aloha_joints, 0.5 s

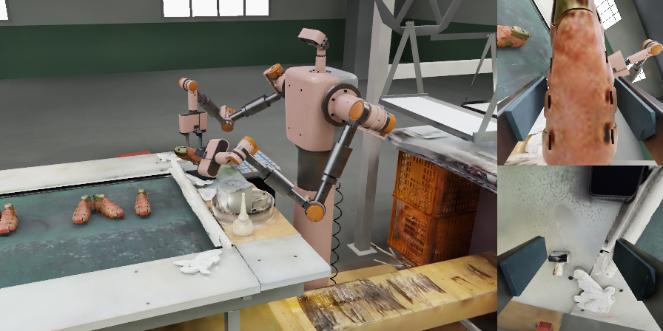R joints 144 -57 -102 -92 45 137 -91, 431 -452 118, 1 0 -100, 95 31 1, 63. L joints -114 -89 120 -106 -61 64 -20, 516 8 214, 19 -95 -26, -50 -32 81, 60. Camera 938 1743 827, -32 -88 -34, -94 34 0
[-1.997, -1.545, 2.103, -1.858, -1.072, 1.113, -0.355, 0.77, 2.505, -0.994, -1.781, -1.611, 0.794, 2.393, -1.595, 0.80]

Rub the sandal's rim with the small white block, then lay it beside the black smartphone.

[-1.813, -1.615, 2.047, -1.982, -0.958, 0.930, -0.761, 0.25, 2.350, -0.813, -1.707, -1.596, 0.858, 2.266, -1.754, 0.79]
